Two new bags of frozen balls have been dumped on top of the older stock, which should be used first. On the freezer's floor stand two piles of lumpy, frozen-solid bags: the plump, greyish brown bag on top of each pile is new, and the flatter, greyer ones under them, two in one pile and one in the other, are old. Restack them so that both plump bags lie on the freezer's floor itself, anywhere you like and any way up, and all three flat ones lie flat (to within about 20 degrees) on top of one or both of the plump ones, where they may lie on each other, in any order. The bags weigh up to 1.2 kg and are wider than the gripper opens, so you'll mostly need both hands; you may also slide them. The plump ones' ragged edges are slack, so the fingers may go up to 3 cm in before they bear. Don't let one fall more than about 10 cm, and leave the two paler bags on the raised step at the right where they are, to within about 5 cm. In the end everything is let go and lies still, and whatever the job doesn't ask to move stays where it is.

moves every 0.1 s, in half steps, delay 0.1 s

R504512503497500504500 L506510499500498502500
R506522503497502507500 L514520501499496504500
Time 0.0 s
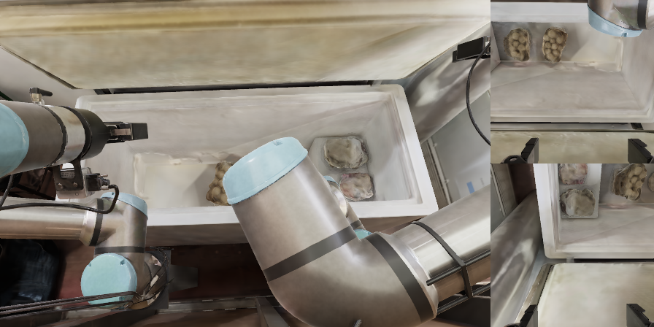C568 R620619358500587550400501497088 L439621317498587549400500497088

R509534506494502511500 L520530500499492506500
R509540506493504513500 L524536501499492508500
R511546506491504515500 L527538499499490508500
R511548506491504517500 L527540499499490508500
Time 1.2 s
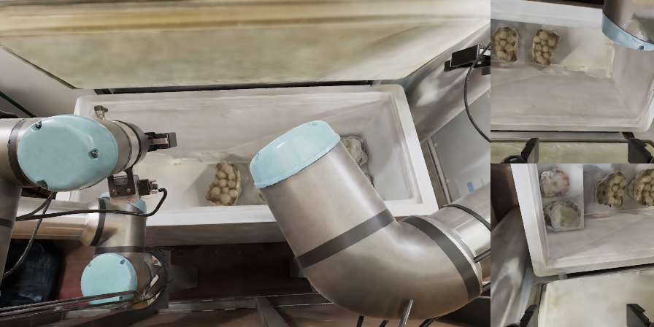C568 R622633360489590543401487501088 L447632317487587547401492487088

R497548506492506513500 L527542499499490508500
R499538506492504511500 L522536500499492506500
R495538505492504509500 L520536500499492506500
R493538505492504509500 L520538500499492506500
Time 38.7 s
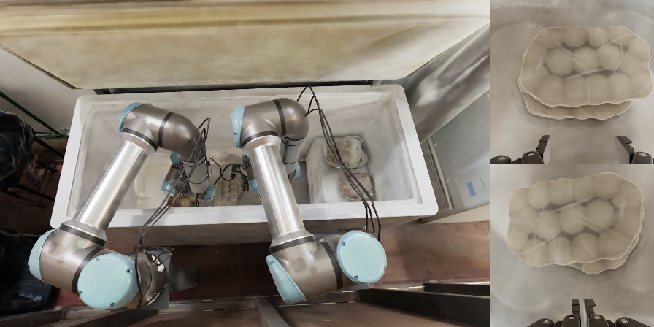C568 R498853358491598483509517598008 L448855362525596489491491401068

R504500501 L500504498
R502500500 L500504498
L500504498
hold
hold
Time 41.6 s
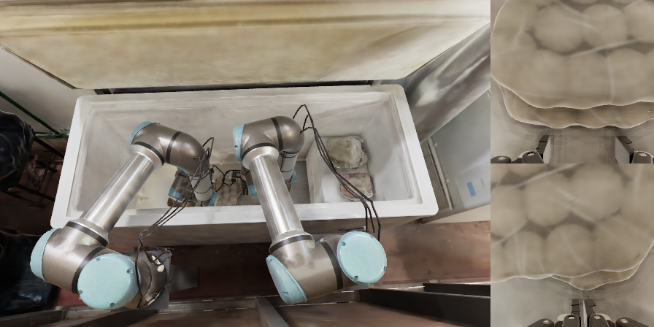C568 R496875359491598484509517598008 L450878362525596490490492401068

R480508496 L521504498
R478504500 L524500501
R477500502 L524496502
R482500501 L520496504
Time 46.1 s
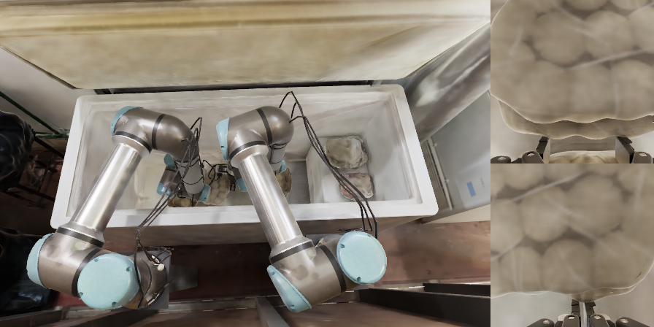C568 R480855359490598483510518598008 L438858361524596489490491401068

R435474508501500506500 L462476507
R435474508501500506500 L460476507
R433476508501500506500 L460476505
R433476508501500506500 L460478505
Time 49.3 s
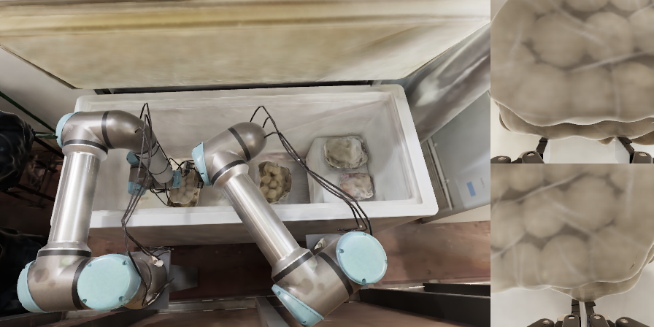C568 R440853361483597481509520597008 L399856363523597489490491401068

R484504501 L509510498
R490504498 L503506496
R496504497 L496504497
R503504494 L493502497
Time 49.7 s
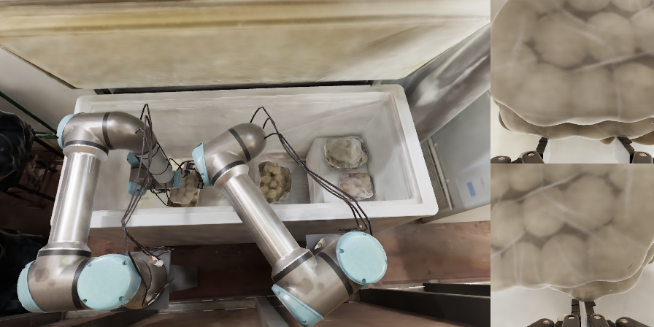C568 R440854361483597481509520597008 L399857363523597490490492401068

R507506493 L488500498
R512506492 L488500498
R514494492 L486490497
R518484493 L484478499
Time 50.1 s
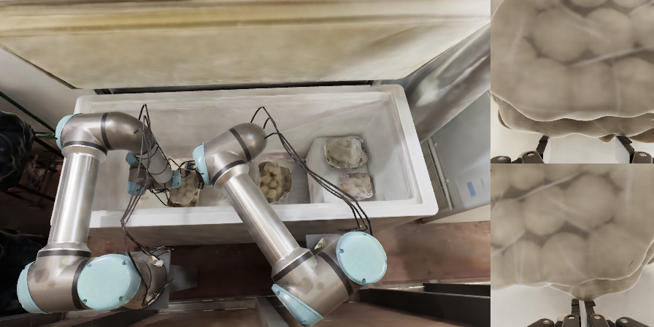C568 R441854361481597482509520598008 L398857363524597489490491401068

R517470495 L484466501
R514458501 L483456503
R512464500 L485462503
R508474500 L489472502
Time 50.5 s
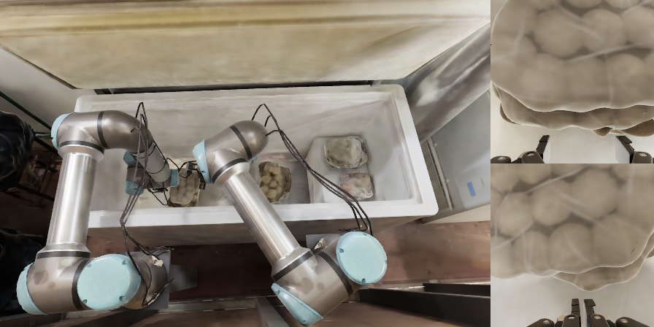C568 R443851360482597481509520598008 L396854363524596489490491401068

R504484501 L491482502
R502490500 L494488501
R500494500 L496492501
L498494502
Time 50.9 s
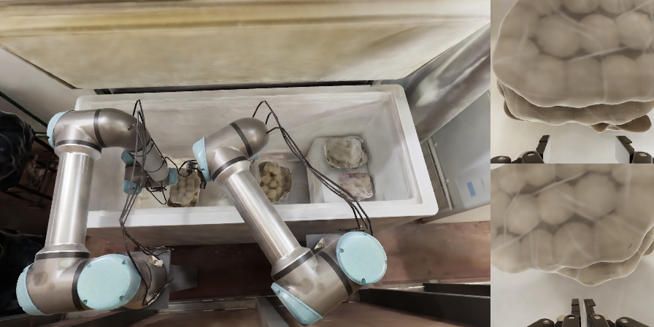C568 R444849360482597481509520598008 L395852363524596489490491401068

L498496502
hold
hold
hold
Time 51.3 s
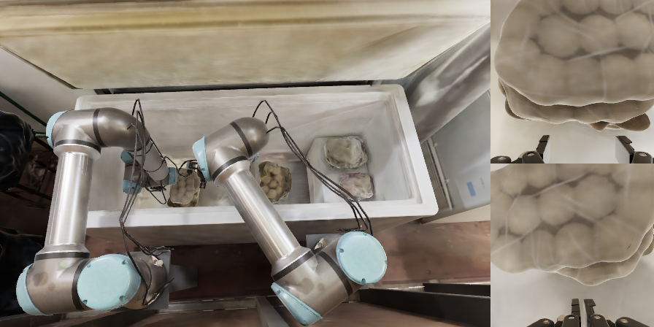C568 R443848360481597482509520598008 L395851363524597489490491401068

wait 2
R502502500 L504490499
R506500501 L506478499
R510500500 L510468500
R513500498 L512458500
R515500497 L514454501
R514498499 L514454501
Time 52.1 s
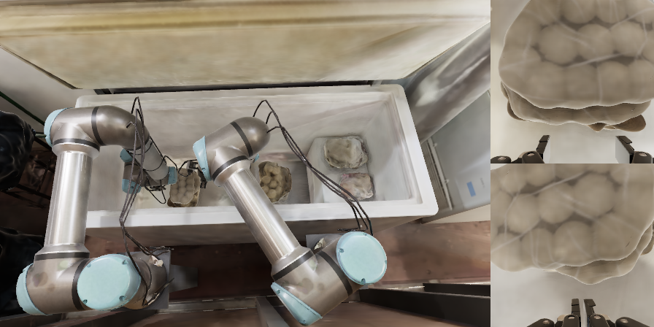C568 R444848360481596482509520598008 L396847363524597489490491401068

R518496499 L518456499
R522494502 L522456500
R526492501 L524458501500498502500
R528492501 L526458501
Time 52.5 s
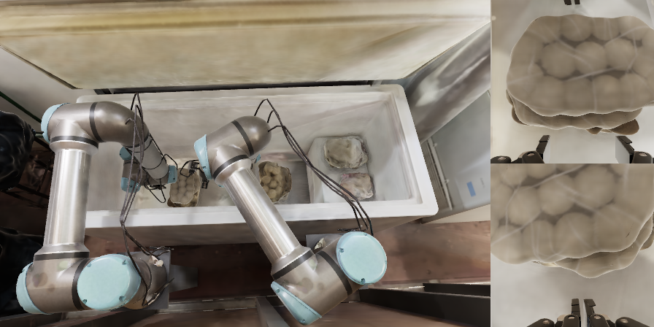C568 R447848360481596481509520598008 L398842363524597489490491401068

R528492501 L529458499
R526492501 L527462499
R533492500 L531468500
R536490501 L537474499
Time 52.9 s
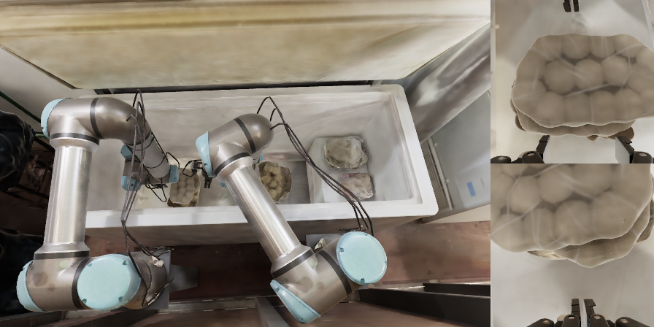C568 R449848360481596481509520598008 L401838363523597489491491401068

R543490500 L541480500
R547488501 L545484498
R549488499502498498500 L547486499500498502500
R547488501 L545486498
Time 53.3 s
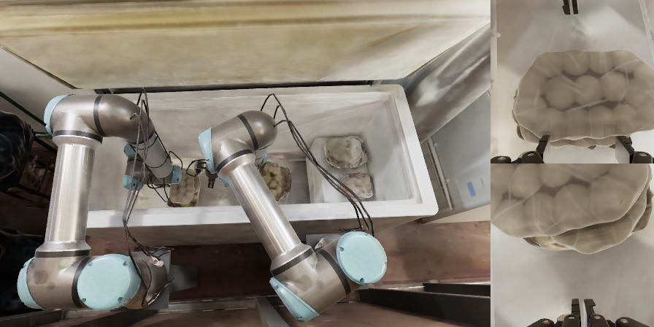C568 R454847360481596481509520598008 L405835363523597489491491401068

R547488499 L547488499
R549488501 L545490500
R549488499 L547492501
R549488499 L547494499498498502500
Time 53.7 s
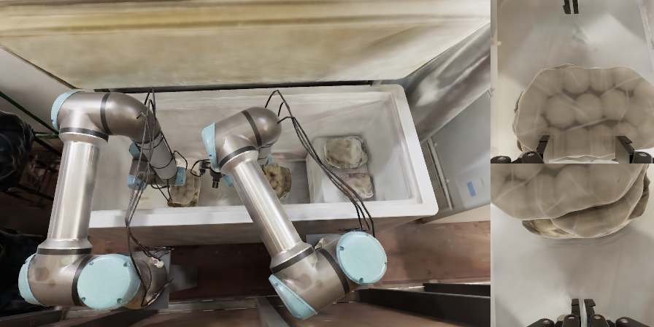C568 R460845360482597482508520598008 L411833362522597489492490401068

R549488499 L547494499
R547488501 L547496499
R549488501 L547496499
R549488501500498498500 L547498499
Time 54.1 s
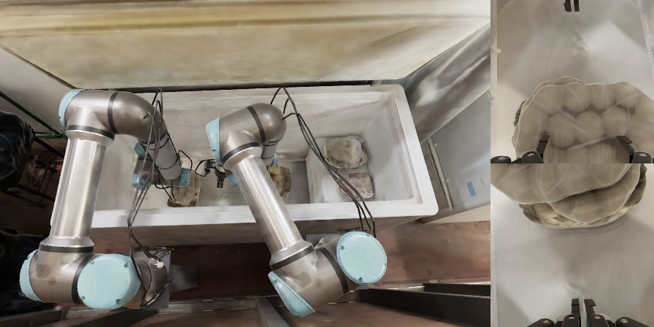C568 R466844360482597482508520598008 L417833362522597488492489401068

R549488499 L547498499
R549488499 L547498499500498502500
R549488499 L547498499
R549490499 L545498496
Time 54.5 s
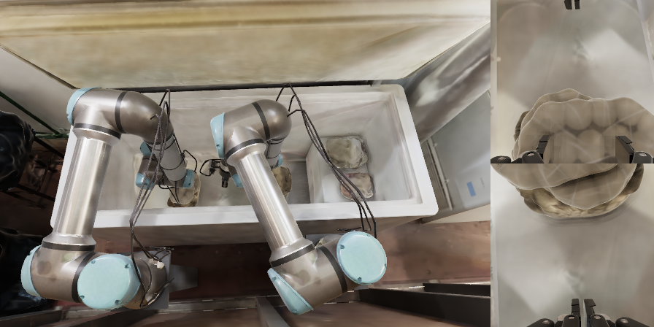C568 R471843360483597482507519598008 L421833362521597488493489401068

R549490499 L545498496
R549488499502498500500 L545498496498498502500
R549488499 L547500497
R549488501 L547500499
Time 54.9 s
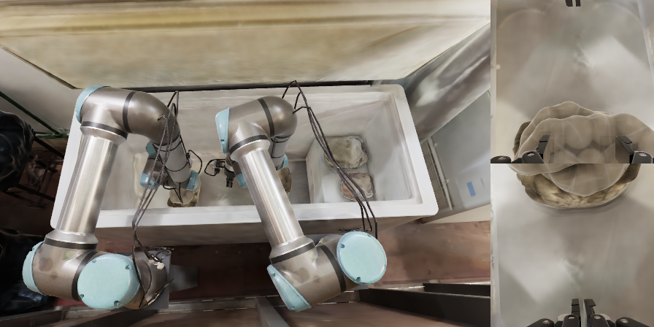C568 R478842360483597482507519598008 L427832362521597488494489401068

R549488501 L547500499
R549488501 L547498499
R549488499 L547498499500498502500
R549488499500498498500 L547498499
